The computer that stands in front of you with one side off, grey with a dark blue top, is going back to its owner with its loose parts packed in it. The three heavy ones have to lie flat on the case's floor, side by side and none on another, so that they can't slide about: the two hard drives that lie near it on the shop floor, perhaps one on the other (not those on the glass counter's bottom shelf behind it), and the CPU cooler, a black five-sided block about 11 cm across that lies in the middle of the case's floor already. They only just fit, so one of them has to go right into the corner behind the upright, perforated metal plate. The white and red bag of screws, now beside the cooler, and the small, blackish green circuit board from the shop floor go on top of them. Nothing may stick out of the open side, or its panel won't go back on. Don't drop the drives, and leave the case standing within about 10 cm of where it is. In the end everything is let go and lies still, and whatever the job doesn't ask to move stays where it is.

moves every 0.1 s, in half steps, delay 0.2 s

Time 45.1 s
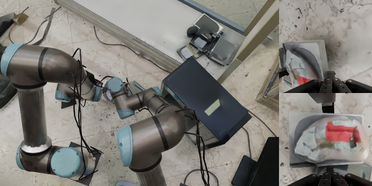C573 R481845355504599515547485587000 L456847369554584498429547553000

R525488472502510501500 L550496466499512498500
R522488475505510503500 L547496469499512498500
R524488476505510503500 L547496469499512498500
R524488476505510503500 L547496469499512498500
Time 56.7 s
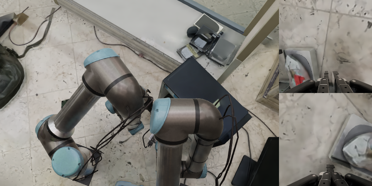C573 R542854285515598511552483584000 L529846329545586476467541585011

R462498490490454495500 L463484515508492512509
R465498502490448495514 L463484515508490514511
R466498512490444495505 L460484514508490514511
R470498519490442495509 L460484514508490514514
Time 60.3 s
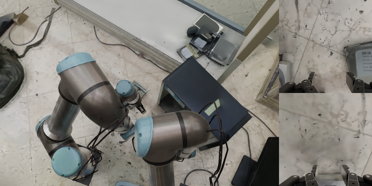C573 R528855298515598508453500588050 L506839337522598497444515581064

R499498504
hold
hold
hold
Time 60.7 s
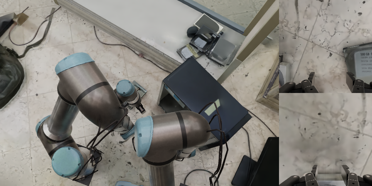C573 R528854298515598509451500587050 L505838337521598497444514581064

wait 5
R511500503501498496500 L488498503501498502508
R523500508502496491500 L478496509501498504508
R535500513503494489500 L466494512502498506508
R542500515504492486500 L461494516502498508508
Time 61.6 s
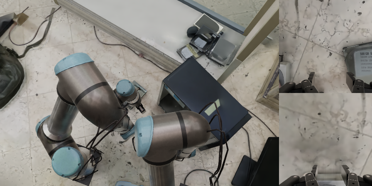C573 R528854299515598509451500587050 L505838337521598498443514581064

R547500517504492484500 L457492517502498508500
R549500517504492484500 L455492517503496510500
R549500517504492484500 L453492518503496510500
R540502515504492486500 L462494513502496508500
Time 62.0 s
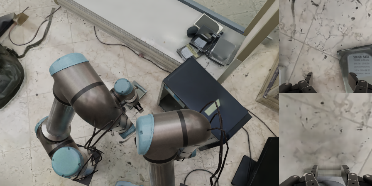C573 R533854301521597511448501585050 L500837339518598499442512581072

R538502516504492486500 L462494513502498506506
R541500517506492486500 L460494514500498506506
R543500519506490484500 L458492514500498506506
R546500520505490482500 L455492516500498508506
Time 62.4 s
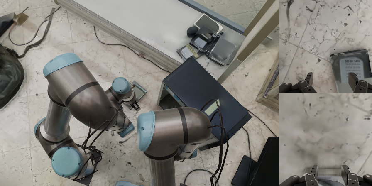C573 R538854302526596514445503584050 L496836341515599500440509580072

R547500519507490481500 L454492514500498508500
R546500520507490481500 L454494514502498508500
R546500520508490483500 L454494514502500506505
R546500520506490484500 L453494512502500506505
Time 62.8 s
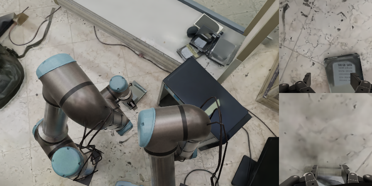C573 R543854305532593517442505581050 L490835343511599500439507579078

R546500522506490484500 L451494512502500506505
R546498522506490484500 L451494512502500506505
R547498524506490484500 L451496512500500506500
R547498524506490484500 L451496512500500506500
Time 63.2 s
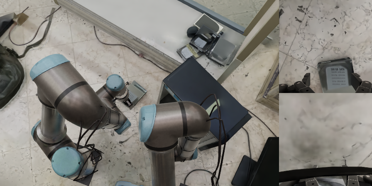C573 R549854307537590521439507579050 L485834345509600501439505579083

R539500520506492486500 L459496510
R538500522503494489500 L459496508501502504500
R537498525502496491500 L456498507501502504500
R537498527498498494500 L454498507
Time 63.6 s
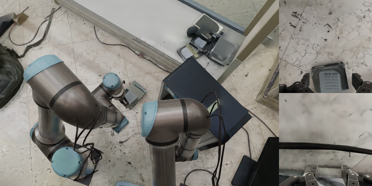C573 R554854310542587525436509577050 L479834346507600501439503579083

R535498525 L456498507501502504500
R530498523 L464498506
R522498518 L470498505
R518498518 L476500503501502502500
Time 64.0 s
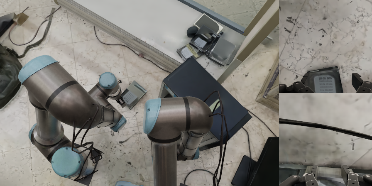C573 R558854313544586525436511576050 L474834347505600502439502579083

R515498514 L480500502
R512498513 L484500501
R510500512 L488500501501502502500
R507500508 L492500500
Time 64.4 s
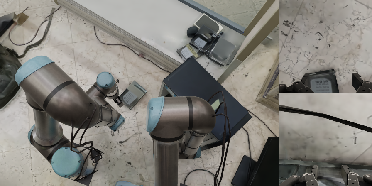C573 R560854314544586525436511576050 L471833347505600502440501580083

R504500505 L494500500
R496492499 L484500501
R487484491 L473500502499502502500
R481476487 L466500504
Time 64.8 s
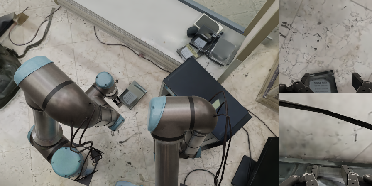C573 R561854315544586525436511576050 L470833347504600502440501580083

R478468488504500499506 L459500504499504502500
R476464490504500499506 L456500505501506502500
R479464494506500498506 L457500504
R480462497506500498528 L457502502501506502505
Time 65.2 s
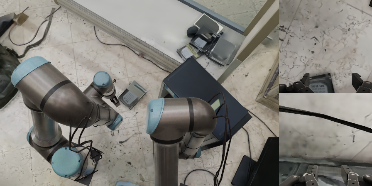C573 R559851314544586525436510576050 L466833348503600501441501581083

R482460501508500500524 L457502502501506502505
R483458505508500500522 L454502501501506502505
R483458505508500500522 L456502500501506502505
R483460507508500500511 L458502500
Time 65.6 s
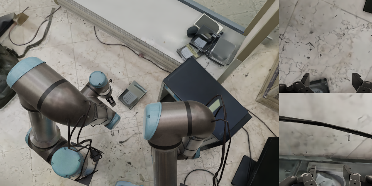C573 R556846314544585528436509576067 L461833348502600502443500582085

R485462506508500500500 L461502501500506500500
R485466506508500500500 L465502500
R487468506508500500500 L467502501
R489472505506500500500 L471502500500504500500
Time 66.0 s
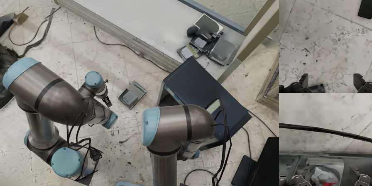C573 R554841314544584531436506576078 L456834348502600502445500583087

R489474505506500500500 L475500499
R490476503 L477500499
R492480502 L481500499500504500500
R492482502504500501509 L484500501
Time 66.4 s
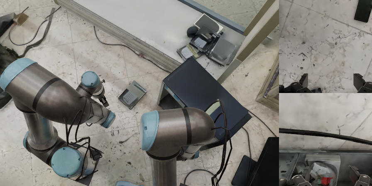C573 R553838315544583533436504576078 L452834348502600502446500584087

R494484502504500501509 L484502501
R495486504504500501509 L485502500
R495486504504500499509 L485502500500502500500
R495486504 L487502500
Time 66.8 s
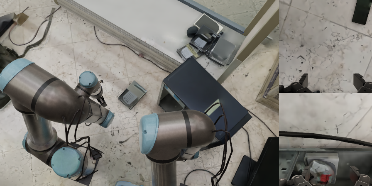C573 R552836315544583534436503576084 L450834348502600502447500585087

R495488504 L489502499
R496488501 L489502499498502501500
R496490501502500499500 L491502498
R497490503 L491502498
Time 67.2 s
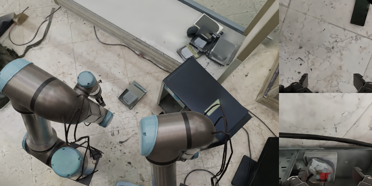C573 R552835315544583535436502576087 L448834348502600502447500585087

R496490501 L492502500
R496492501 L494502500
R496492501502500501500 L494502500500502500500
R496492501 L494502500
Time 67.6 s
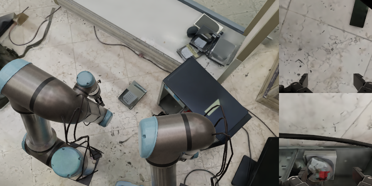C573 R551834316544582535436502576087 L447834348502600501448500585087

R496492501 L494502500
R497490503 L492502500
R497490503502500501500 L492502500
R497492503 L492502500
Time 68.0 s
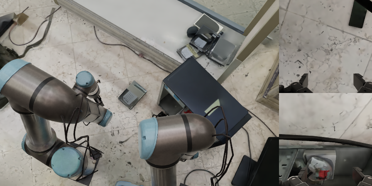C573 R551833316544582536436501576087 L446834348502600501448500586087

R496494501 L494502500
R498496501
hold
hold
